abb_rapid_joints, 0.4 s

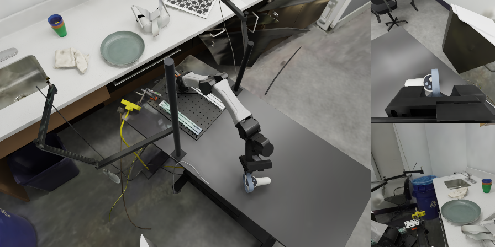R joints 33 138 126 -40 18 19, 512 282 28, 66 6 -75, 12 -99 2, 16. Camera 869 -22 1208, -45 2 -89, 2 100 2
MoveAbsJ [32.6,137.7,126.1,-40.0,17.8,19.1], vmax, fine, tool0;
g_MoveTo 16.4;

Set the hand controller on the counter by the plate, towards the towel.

MoveAbsJ [32.8,135.4,126.6,-40.9,18.6,19.4], vmax, fine, tool0;
g_MoveTo 0.0;
